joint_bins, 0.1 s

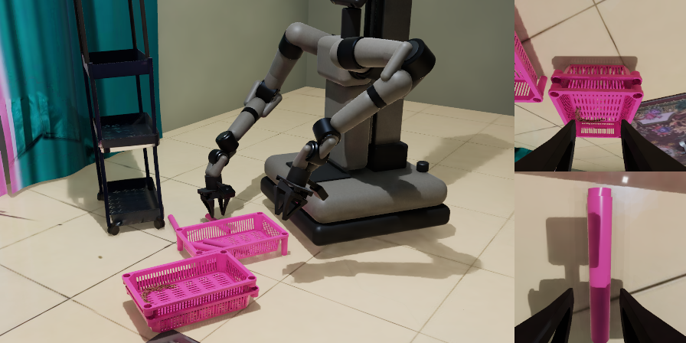R joints -18 35 -50 -93 -37 23 -63, 398 -114 45, -4 16 -99, 98 20 -1, 38. L joints -18 101 -49 -135 -82 -13 -31, 343 312 214, 44 6 -89, -13 99 0, 37. Camera 938 1688 881, -33 -88 -34, -93 36 0

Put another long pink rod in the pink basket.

129 127 128 128 128 128 129 113 128 128 128 128 128 128 128 107
